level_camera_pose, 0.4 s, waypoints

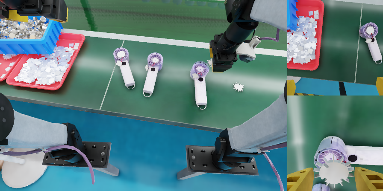R 243 434 392, -1 98 19, -3 19 -98, 45. L -264 244 380, 1 89 45, 100 1 -4, 90. Camera 549, -2 86 51, 100 2 0
R561608348499598519497519402045 L434561345501589545600501496090

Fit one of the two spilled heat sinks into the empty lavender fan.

R523610361485591540540542418038
